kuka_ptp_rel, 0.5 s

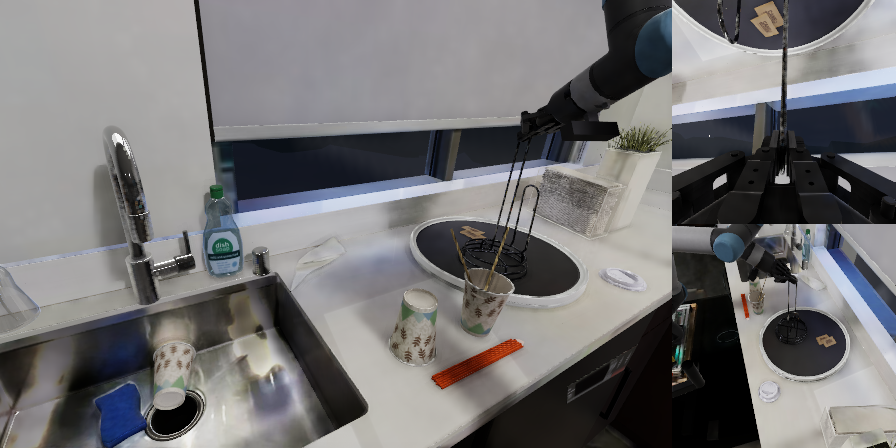R joints -205 -74 69 41 81 -6, 657 -119 357, 79 -20 -58, 24 97 0, 5. Camera 129 555 457, 84 -35 -41, -37 -93 3

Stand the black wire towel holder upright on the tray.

PTP_REL {A1 0.12, A2 0.05, A3 -0.08, A4 0.05, A5 0.19, A6 0.14}
GRIP(45.2)
